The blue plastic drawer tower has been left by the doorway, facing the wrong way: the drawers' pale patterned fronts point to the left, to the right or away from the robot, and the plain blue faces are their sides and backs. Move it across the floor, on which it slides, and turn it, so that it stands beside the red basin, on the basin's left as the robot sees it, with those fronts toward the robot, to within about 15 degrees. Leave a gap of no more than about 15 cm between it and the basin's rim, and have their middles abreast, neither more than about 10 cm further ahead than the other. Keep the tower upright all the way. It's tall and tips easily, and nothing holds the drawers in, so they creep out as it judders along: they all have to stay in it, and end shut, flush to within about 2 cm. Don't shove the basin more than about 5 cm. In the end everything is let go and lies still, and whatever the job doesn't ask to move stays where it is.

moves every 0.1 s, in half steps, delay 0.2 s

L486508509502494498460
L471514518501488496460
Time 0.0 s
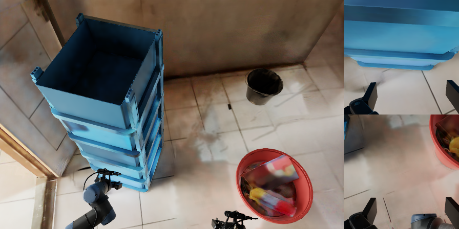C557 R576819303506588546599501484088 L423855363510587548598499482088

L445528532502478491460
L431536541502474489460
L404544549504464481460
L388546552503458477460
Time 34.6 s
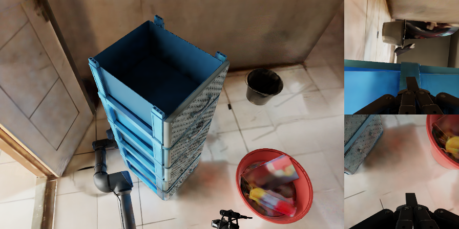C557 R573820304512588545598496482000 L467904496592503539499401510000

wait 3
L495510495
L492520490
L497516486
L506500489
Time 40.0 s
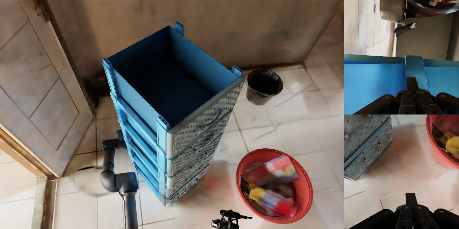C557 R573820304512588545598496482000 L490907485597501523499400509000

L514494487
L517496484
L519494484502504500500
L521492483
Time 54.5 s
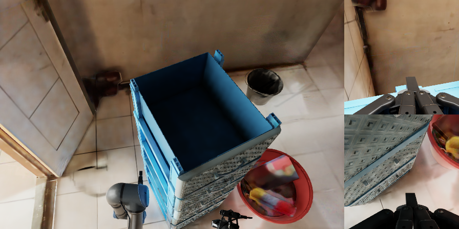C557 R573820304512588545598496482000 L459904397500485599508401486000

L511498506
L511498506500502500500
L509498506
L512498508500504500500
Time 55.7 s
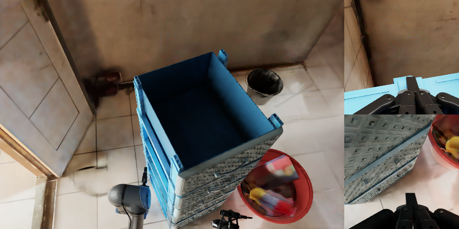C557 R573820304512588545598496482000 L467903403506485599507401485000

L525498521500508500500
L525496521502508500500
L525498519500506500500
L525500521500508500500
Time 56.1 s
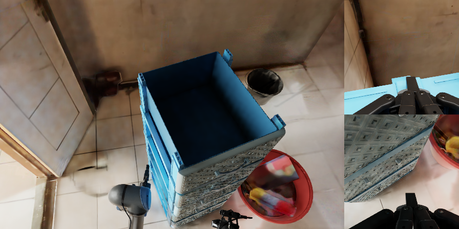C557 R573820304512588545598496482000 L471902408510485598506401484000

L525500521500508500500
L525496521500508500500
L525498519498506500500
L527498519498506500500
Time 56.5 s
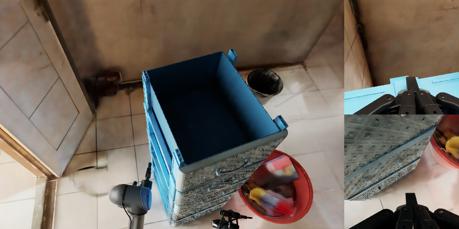C557 R573820304512588545598496482000 L474902411514485598506402484000

L527496519500508500500
L527496519502508500500
L527496519502508500500
L527498519500506500500
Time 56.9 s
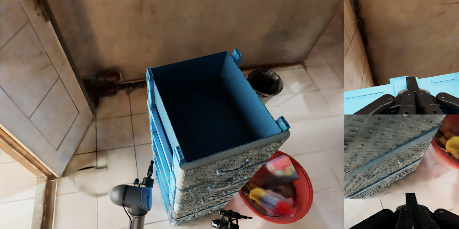C557 R573820304512588545598496482000 L478902415517485597505401484000

L528500518498508500500
L528500518498508500500
L528498517500508500500
L528498517500508500500
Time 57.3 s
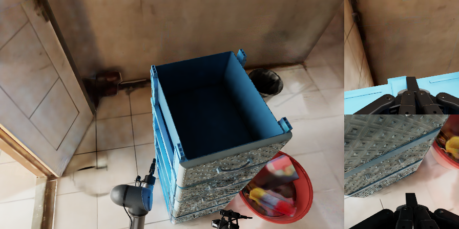C557 R573820304512588545598496482000 L483901419521485597505401484000

L528498517500508500500
L528498518500508500500
L528498517500506500500
L528500517500506500500
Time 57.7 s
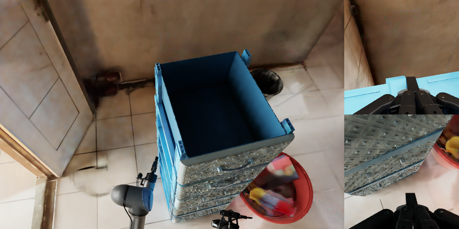C557 R573820304512588545598496482000 L486900421524485596504401484000

L530500516500508500500
L530500516500508500500
L530500516500508500500
L528500515500506500500
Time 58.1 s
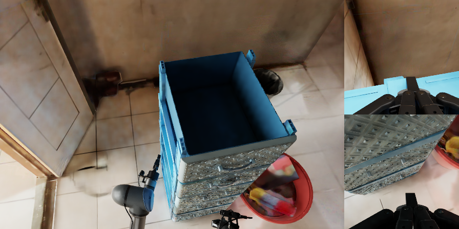C557 R573820304512588545598496482000 L491900425528485595504402483000

L523502511500506500500
L518502506
L506504501
L496504499
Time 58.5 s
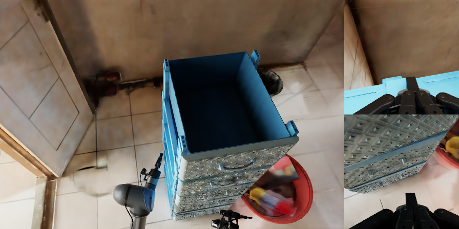C557 R573820304512588545598496482000 L494899427531484594503402483000

L493504497
L494502499
hold
hold
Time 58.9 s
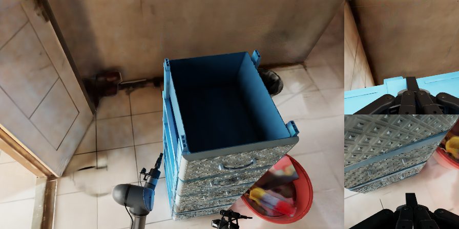C557 R573820304512588545598496482000 L494900427531485594503402483000

L490500500500498500500
L480500500500496500500
L464500502498494500500
L456498503500492500500
R500500500500500500540 L447498503500490500540
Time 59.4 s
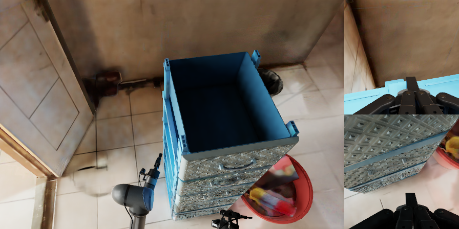C557 R573820304512588545598496482000 L491900427530485594503401483000

R500500500500500500540 L444498504500490500540
R500500500500500500540 L437502503498490500540
R500500500500500500540 L434500506500490500540
R500500500500500500540 L442500506500490500540
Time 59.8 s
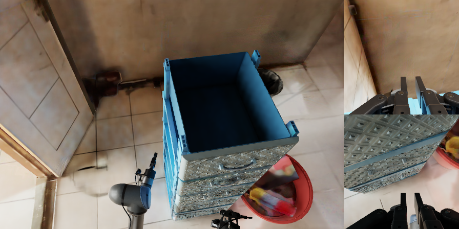C557 R573820304512588545598496482025 L480900428524486596504401484026

R500500500500500500540 L448498507500490500540
R500500500500500500539 L460500504498492500538
R500500500500500500527 L464500504500494500526
R500500500500500500515 L474500501500496500515
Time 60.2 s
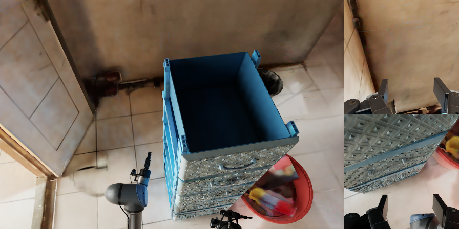C557 R573820304512588545598496482067 L472900429519486597505401485067

L478498501
L488502501
L494498501
hold
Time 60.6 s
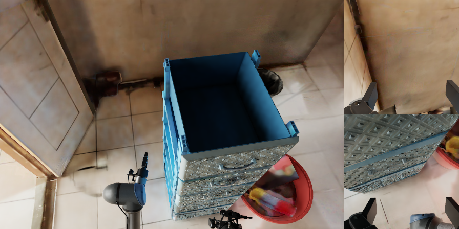C557 R573820304512588545598496482088 L467900429516486598506401485087

hold
hold
hold
hold
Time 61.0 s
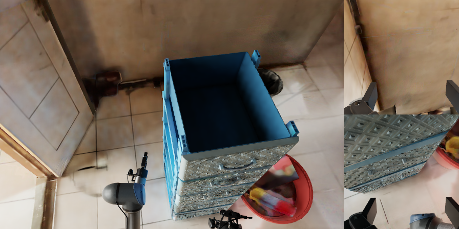C557 R573820304512588545598496482088 L466900429516486598506401485087

hold
hold
hold
hold
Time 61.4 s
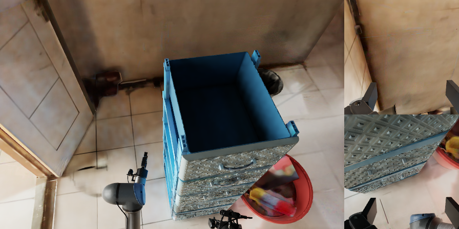C557 R573820304512588545598496482088 L466900429516486598506401485087

hold
hold
hold
hold
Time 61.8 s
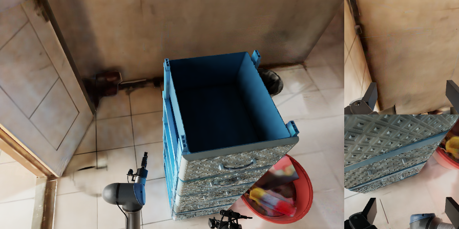C557 R573820304512588545598496482088 L466900429516486598506401485087

done
